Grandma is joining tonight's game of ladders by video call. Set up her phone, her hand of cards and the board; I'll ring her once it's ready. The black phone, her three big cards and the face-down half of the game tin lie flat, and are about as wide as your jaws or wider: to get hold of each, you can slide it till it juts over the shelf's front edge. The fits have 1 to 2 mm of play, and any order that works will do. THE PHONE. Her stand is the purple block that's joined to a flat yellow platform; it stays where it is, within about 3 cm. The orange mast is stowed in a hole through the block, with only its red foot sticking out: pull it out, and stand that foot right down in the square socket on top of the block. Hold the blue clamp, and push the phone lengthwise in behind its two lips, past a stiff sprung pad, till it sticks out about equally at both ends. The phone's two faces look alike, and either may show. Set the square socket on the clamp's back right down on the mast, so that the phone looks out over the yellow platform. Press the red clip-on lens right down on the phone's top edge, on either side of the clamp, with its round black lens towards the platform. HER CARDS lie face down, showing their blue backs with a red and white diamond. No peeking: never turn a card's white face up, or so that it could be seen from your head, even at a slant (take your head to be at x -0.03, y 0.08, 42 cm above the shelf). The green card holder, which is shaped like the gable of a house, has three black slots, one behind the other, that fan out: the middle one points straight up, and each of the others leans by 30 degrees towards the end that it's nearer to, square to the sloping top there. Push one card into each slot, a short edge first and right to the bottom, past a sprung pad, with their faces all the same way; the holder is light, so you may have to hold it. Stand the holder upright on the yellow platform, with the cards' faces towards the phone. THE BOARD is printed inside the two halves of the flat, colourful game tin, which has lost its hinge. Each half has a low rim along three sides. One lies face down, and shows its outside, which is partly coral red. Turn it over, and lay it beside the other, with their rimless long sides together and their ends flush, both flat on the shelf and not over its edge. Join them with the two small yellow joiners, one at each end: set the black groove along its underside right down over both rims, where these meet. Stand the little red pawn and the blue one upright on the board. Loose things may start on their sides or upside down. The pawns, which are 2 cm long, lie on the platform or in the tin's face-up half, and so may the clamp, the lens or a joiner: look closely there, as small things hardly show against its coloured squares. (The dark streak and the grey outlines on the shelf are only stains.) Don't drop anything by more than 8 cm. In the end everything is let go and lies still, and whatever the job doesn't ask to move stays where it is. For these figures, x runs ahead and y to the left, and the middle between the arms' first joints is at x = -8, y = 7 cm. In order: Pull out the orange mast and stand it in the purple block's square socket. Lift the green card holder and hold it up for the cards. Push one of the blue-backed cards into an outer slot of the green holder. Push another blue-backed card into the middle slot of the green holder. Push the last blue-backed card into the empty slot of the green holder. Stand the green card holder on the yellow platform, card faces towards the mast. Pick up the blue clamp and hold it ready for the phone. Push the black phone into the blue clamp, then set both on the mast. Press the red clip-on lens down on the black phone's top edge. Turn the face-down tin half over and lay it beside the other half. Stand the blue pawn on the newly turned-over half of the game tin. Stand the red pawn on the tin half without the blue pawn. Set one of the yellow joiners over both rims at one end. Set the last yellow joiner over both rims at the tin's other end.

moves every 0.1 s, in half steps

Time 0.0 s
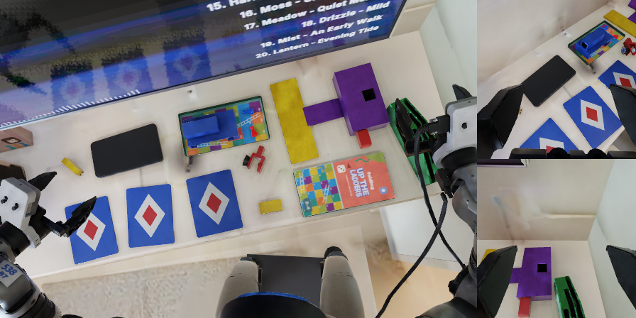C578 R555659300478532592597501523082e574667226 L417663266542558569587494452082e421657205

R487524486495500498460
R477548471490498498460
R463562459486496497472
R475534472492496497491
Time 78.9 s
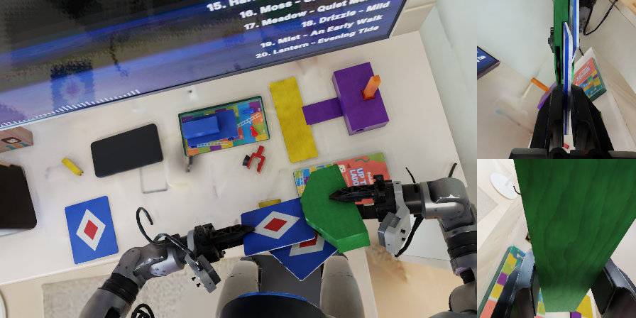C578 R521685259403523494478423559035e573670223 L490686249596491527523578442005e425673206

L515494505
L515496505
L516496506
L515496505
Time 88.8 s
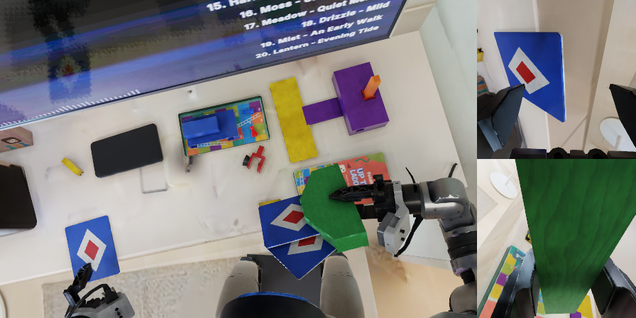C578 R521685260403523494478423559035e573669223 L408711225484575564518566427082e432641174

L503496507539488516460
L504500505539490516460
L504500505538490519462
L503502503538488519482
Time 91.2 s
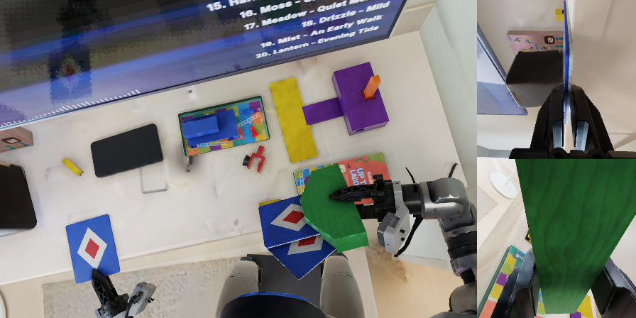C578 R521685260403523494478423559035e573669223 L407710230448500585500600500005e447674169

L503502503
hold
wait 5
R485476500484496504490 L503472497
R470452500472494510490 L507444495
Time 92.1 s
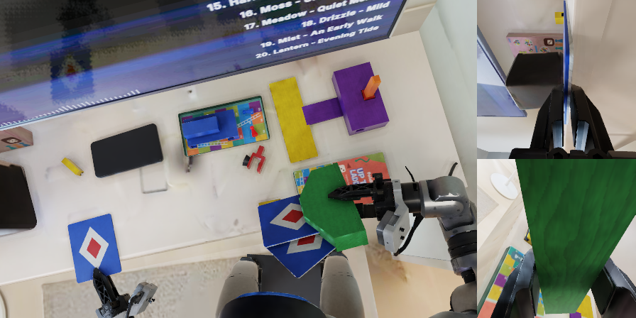C578 R520683260403522493478425562035e574668223 L408709230450502586501600498005e447672168

R455432497461490515490 L519420525502506495496
R452432494455490517490 L526404561508508492496
R468454496468494511490 L534400586509510485496
R486480497483498507490 L538400590506510484496
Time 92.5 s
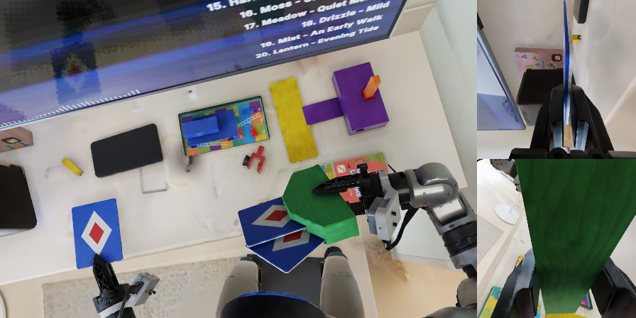C578 R514673260402513485480437575035e574665226 L414696240456507589508600496005e446666165

R497496497494500502490 L541406587505514481496
L542414580502518480496
L543428566498526475496
L544436557495530472496
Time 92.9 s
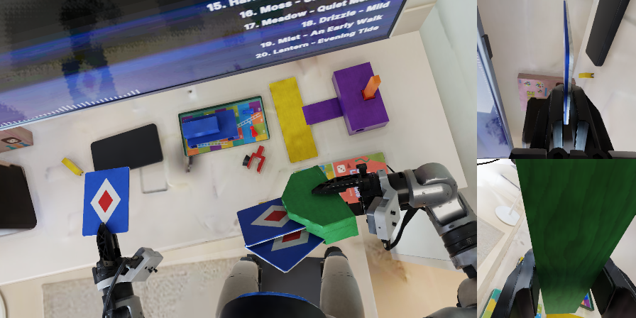C578 R513672260402513485480437575035e574664226 L421685253469516594521597490005e441663168

L545450544490540467496
L547460534489546463496
L547468524486550462496
L543472519485552461496
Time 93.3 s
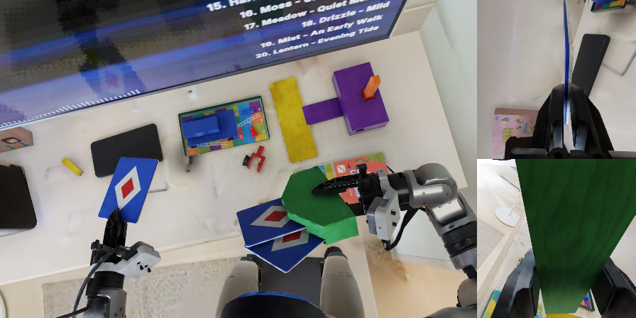C578 R513672260402512485480438576035e574665226 L429682258497530595534590473005e435656170

L546472517489554459496
L549470518493552457496
L559466521504550457496
L567462524513550458496
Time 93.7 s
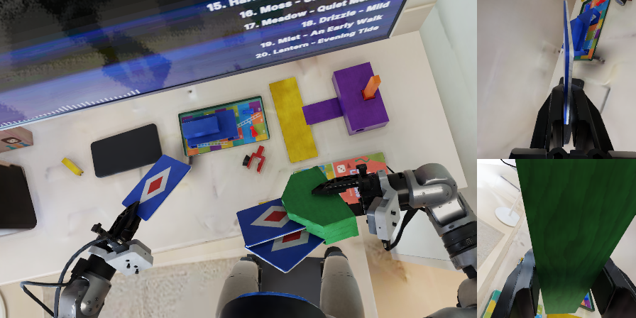C578 R513672260402512485480438576035e574665226 L441680261540534585541577450005e428654179

L579464523523548456496e475544554
L586466522528548453496e480556561
L585474521528548453496
L583486517523550458496
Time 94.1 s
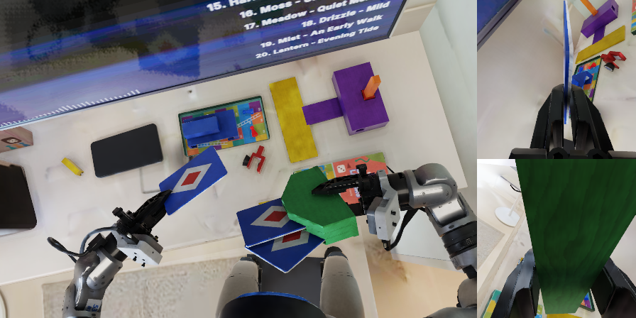C578 R513672260402512485480438576035e574665226 L455676265568512572542574448005e424662189

L570500512512554462496
L560510509503556466496
L545524505492560471496
L536532502486562473496
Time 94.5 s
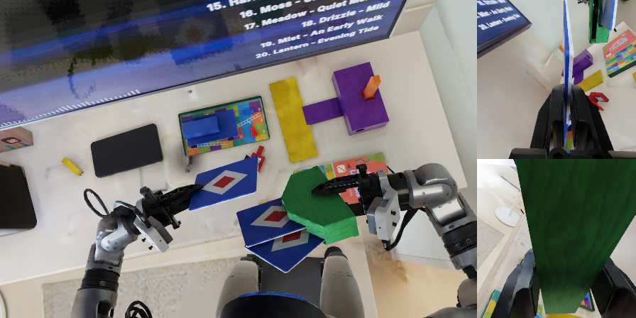C578 R513672260402512485480438576035e574665226 L469679266592494538531568434004e426673208

L529532496487552479496
L526526494490540482496
L529516486495522489496
L531502487501508491496
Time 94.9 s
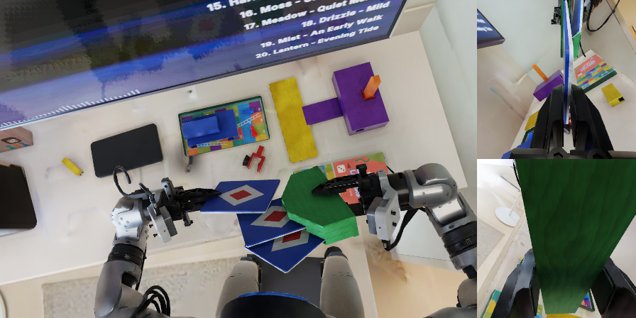C578 R513672260402512485480438576035e574665226 L475686263598489515519561423004e431680217

L520492491504500494496
L513486499507498495496
L504484505507498495496
L500484506505498496496
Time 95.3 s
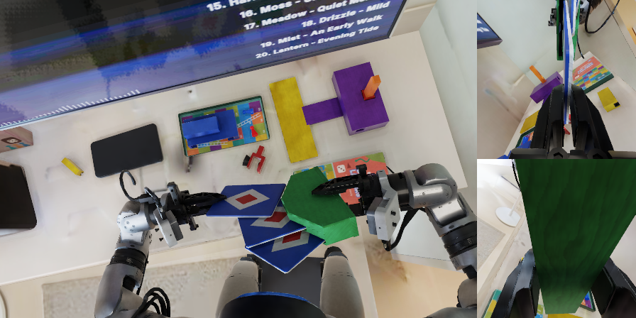C578 R513672259402512484480438576035e574665226 L477686262598488516520560423004e431680216

L500484506505500496496
L500484506505498496496
L499486507506498498496
L499488507
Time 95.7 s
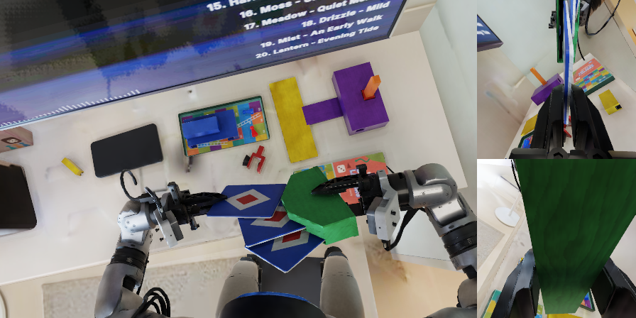C578 R513672260402512485481438576035e574665226 L477686262598487515520561423004e431680216

L499492507
L498494505
L497498503
hold
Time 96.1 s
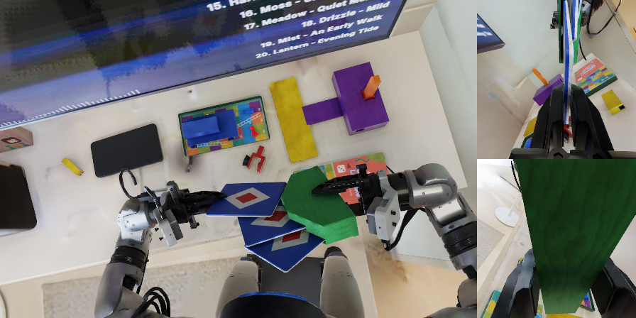C578 R513672260402512485481438576035e574665226 L477685263598487516520562424005e431680217

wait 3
L505494502503500497496
L510490504505500496496
L510492504505500496496
L509498501
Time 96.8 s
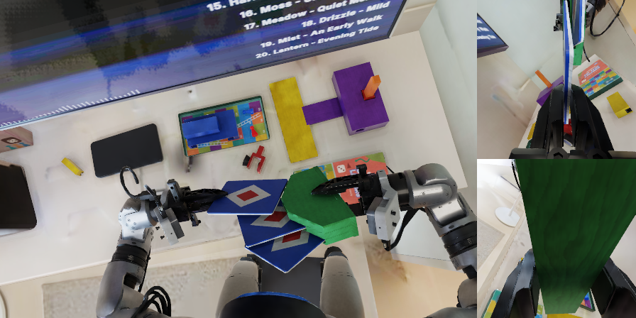C578 R513672260402512485480438576035e574665226 L478684264598485516522563426005e432680217

L506500498
L504502498
hold
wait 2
L503502497
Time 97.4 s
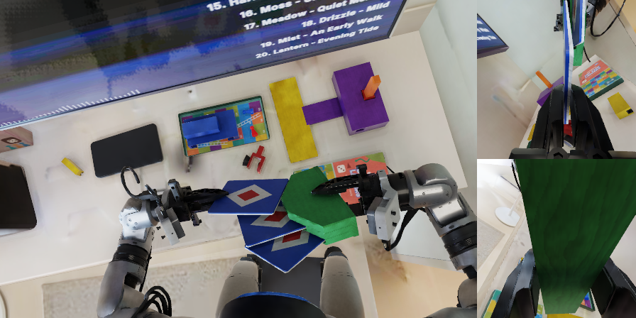C578 R514672260402512485480438576035e574665226 L478684264597484516522563426005e432681217

L502502495
L505502496
L507500497
L512498497
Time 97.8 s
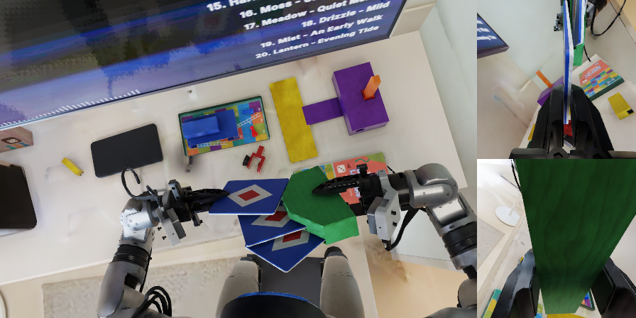C578 R514672260402513485480438576035e574664226 L478684264597484516523563426005e432681217

L516496496
L517494495
R497500497 L521494493
R494502496 L523492492
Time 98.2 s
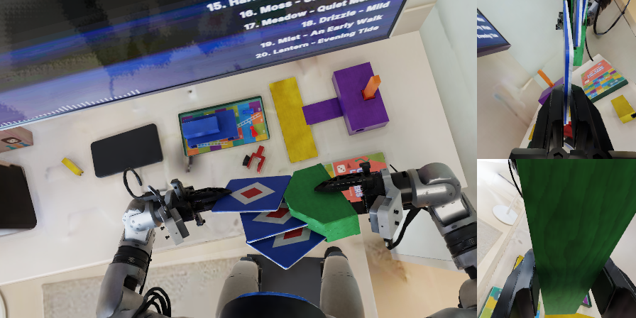C578 R515672261402512487482437576035e575664226 L480683264597484519525562426005e432681216

R493504494 L500500500500500500496
R492506491497494499490 L500500500
R492508491497494499490 L497500499
R492504492
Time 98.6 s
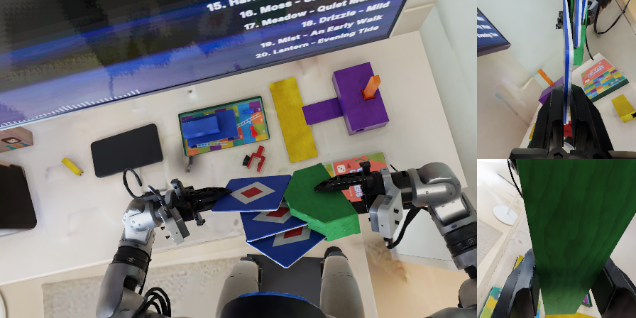C578 R514672261402512487482438576035e575664226 L479683264597485519525563426005e432681217

R492504492 L497500499500506500496
R492504492 L494504500500510500496
R495504493 L491506499499510498496
R496502495 L495504498499506498496
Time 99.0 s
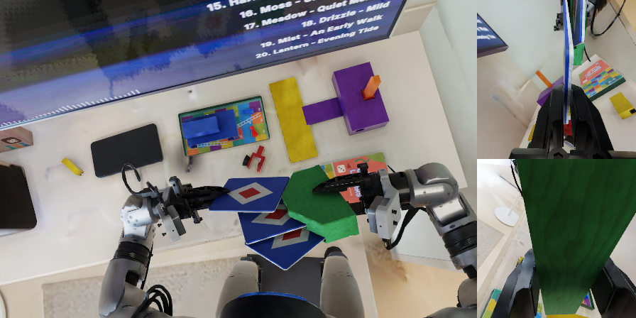C578 R514672260402512485481438576035e574664226 L478684265598485515521563425005e433681218

hold
hold
hold
hold
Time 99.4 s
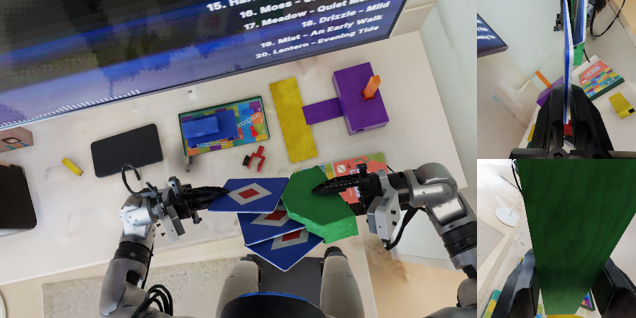C578 R514672260402512485480438576035e574665226 L478684264598484515521563425005e433681218

L506498498
L512496497498498501496
L514496496
L517496495
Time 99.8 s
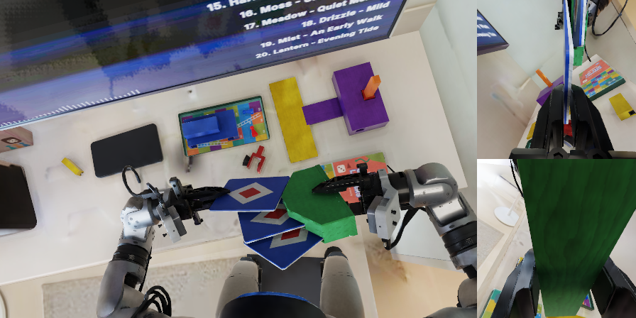C578 R514672260402512486481438576035e574664226 L479684265597485517523562425005e432680217

L520494496
R498502496 L500500500500500500496
R498504494 L500500500
R496504495 L497500499
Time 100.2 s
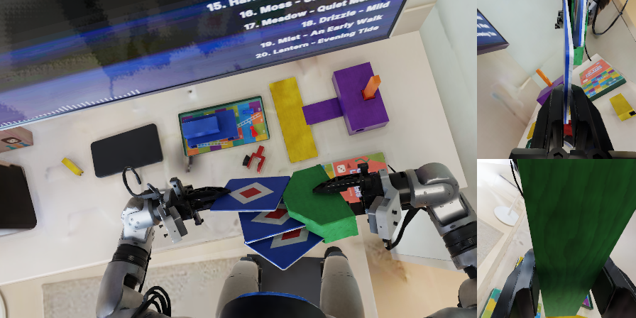C578 R514672260402512486481437576035e575664226 L479684265597485518523562425005e432680217

R497504499
R499504498 L496502500500500500496
R499502498 L491504499499500503496
L488506498500498504496
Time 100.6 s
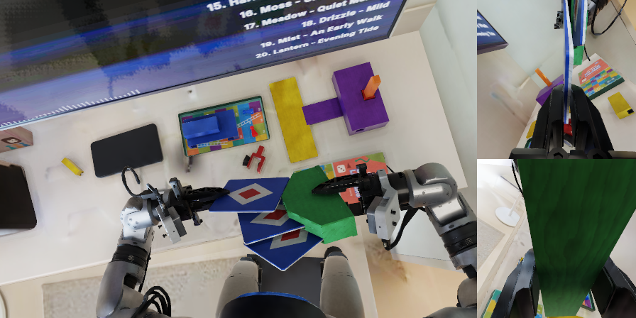C578 R513672260402512484480438576035e574665226 L478684264598486517522562425005e432680217

L484508498
L485508500500498504496
L488504503
L493502503
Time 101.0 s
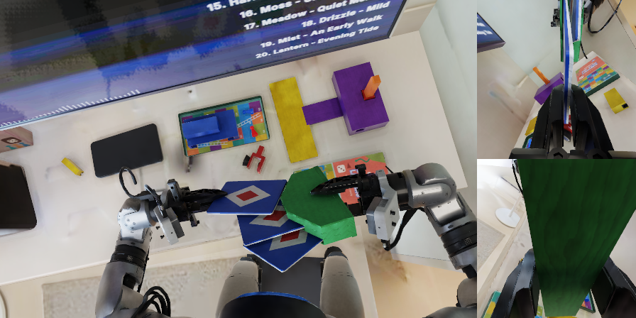C578 R513672259402512484480438576035e574665226 L477685264598488516520562425005e432680217

L494500502
L494500502
L494500502
L494500502
L495500504
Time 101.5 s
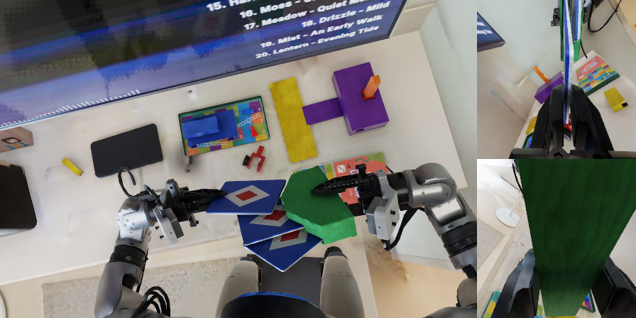C578 R513672260402512484480438576035e574665226 L477685264598488517520562425005e431680217

L497500503
hold
hold
hold
L501502502501500497496
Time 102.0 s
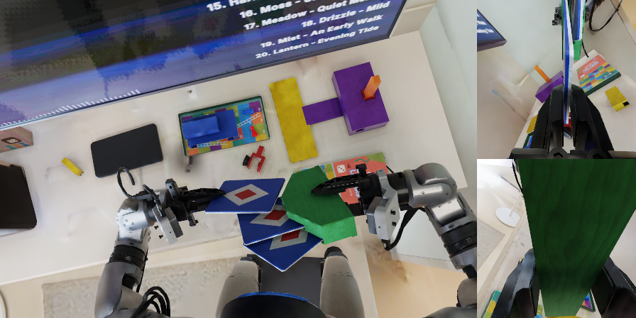C578 R513672260402512484480438576035e574665226 L476685264598488518521562425005e432680217

L502504504503500497496
L503502503
L507498501
L513496499
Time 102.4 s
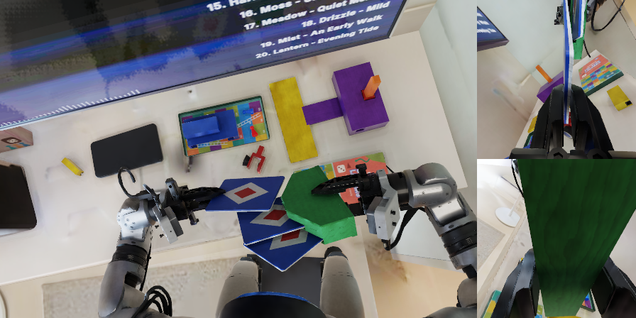C578 R513672260402512484480438576035e574665226 L477685265597486518523562425005e432681217

L519496499
L518496497
L518496497
L518496497
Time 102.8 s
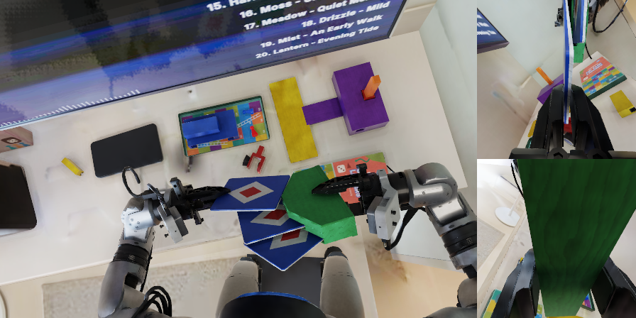C578 R514672260402512485481438576035e574664226 L479684265597486519523562425005e432681217

L518496497
R497502497 L520496496
R496502495 L526494494
R494502492 L500500500500500500496
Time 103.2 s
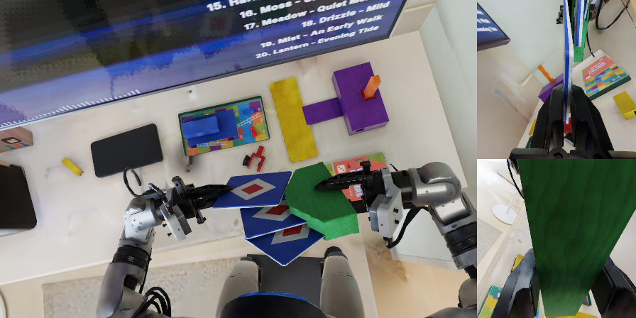C578 R515672261402513487482437576035e575664226 L480684266597486521525561425005e432681217

R493504490499494503490 L500500500
R491504489499494503490
R493502494 L503498501
R495502493 L504498500
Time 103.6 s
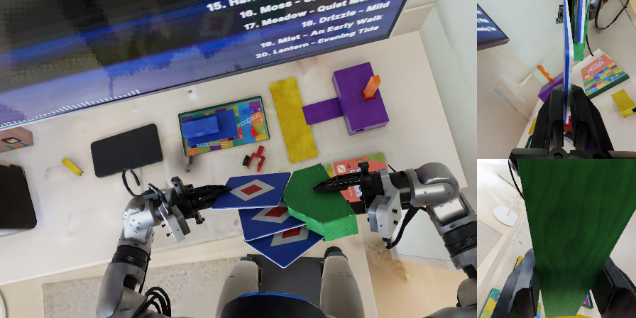C578 R514672261402512486482438576035e574665226 L479684266597487521524562425005e432681217

R498502494 L500500500
R498500494 L496504500502506499496
R498500496 L495504498502506499496
L493506499502508499496
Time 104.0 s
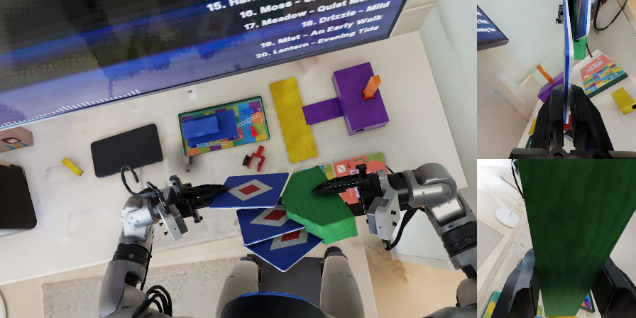C578 R513672260402511484481438576035e574665226 L478685266597487519523562425005e433681218

L492508497502508499496
L496504500502506499496
hold
hold
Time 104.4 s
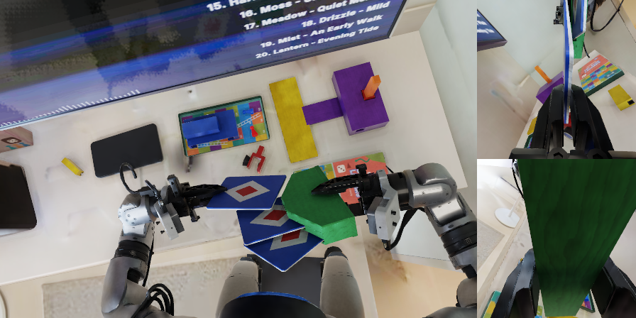C578 R513672260402511484481438576035e574665226 L477686266598487516521563425005e433681219

hold
hold
hold
hold
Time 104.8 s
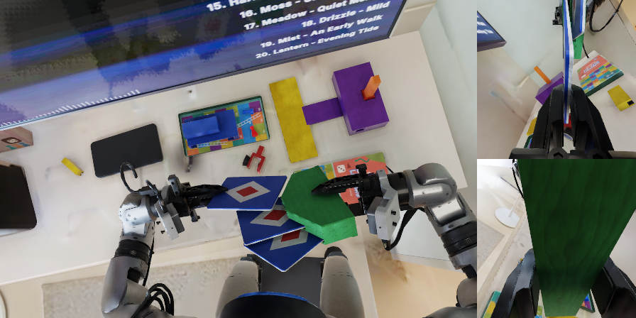C578 R513672260402511484481438576035e574665226 L477686266598487516520563425005e433681219

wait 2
L500500496504502494496
L500500489506504489496
L503500492504504490496
L503498497
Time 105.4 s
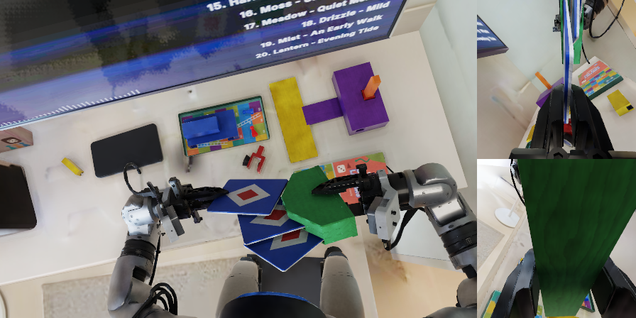C578 R513672260402512484481438576035e574665226 L478686264597481513522564426005e435683220

L510498498
L514496498
L516498497
L517498495
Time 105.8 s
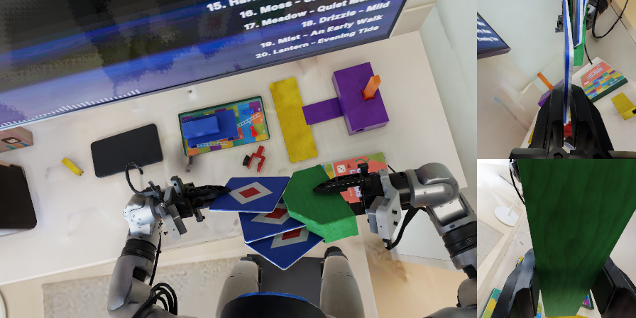C578 R514672260402512485481438576035e574664226 L479685265597480514524563426005e435683220

R497500497 L521496493
R496500495 L520496491
R493500494 L500500500500500500496
R492500492 L500500500
